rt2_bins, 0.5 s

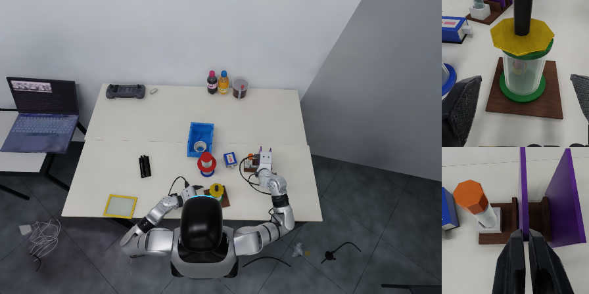R 359 -246 109, 69 -5 -72, -7 -100 0, 5. L 217 13 85, 34 -87 -35, -93 -36 1, 78. Camera -102 -35 1129, 48 -2 -88, 0 -100 2

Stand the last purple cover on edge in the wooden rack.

0 128 128 121 129 127 127 183 141 93 113 127 127 128 27
